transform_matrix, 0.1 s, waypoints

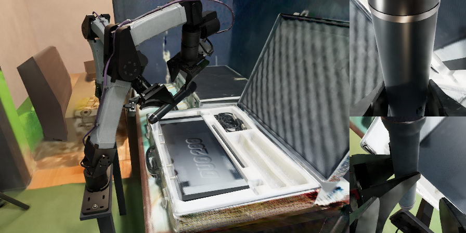R 303 -71 244, 5 39 -92, 62 -73 -28, 57. L 265 -62 153, 57 -55 -61, -17 65 -74, 35. Camera 123 -841 529, 18 86 -47, 98 -20 0
right matrix: 0.782 0.621 0.049 0.303 0.556 -0.732 0.393 -0.071 0.280 -0.280 -0.918 0.244; gripper: 0.057
left matrix: -0.800 -0.174 0.574 0.265 -0.532 0.647 -0.546 -0.062 -0.276 -0.742 -0.610 0.153; gripper: 0.035

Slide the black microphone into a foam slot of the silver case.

right matrix: 0.784 0.618 0.061 0.303 0.549 -0.735 0.398 -0.071 0.291 -0.278 -0.915 0.244; gripper: 0.056
left matrix: -0.787 -0.143 0.600 0.269 -0.544 0.620 -0.565 -0.066 -0.291 -0.772 -0.566 0.169; gripper: 0.018
